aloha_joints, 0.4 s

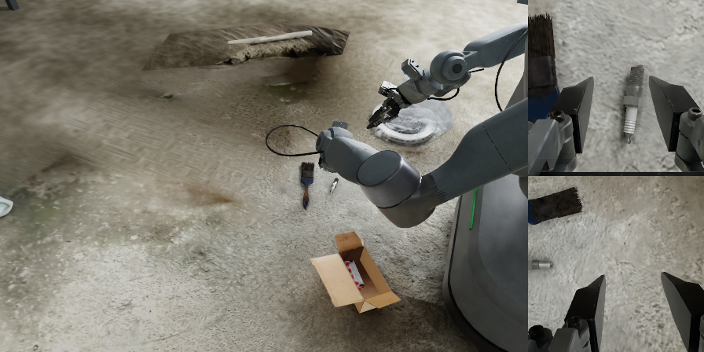R joints -81 36 4 116 65 -27 34, 371 -272 185, 57 5 -82, 9 -100 0, 40. L joints 18 -73 58 -64 -30 25 24, 437 -116 76, 9 -54 -84, -98 -18 0, 38. Camera 261 808 993, 29 -63 -72, -91 -42 0
[0.311, -1.279, 1.015, -1.111, -0.531, 0.444, 0.412, 0.38, -1.408, 0.629, 0.076, 2.019, 1.139, -0.473, 0.600, 0.39]

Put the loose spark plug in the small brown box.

[0.298, -1.353, 1.045, -1.069, -0.511, 0.460, 0.429, 0.34, -1.408, 0.629, 0.076, 2.019, 1.139, -0.473, 0.600, 0.39]
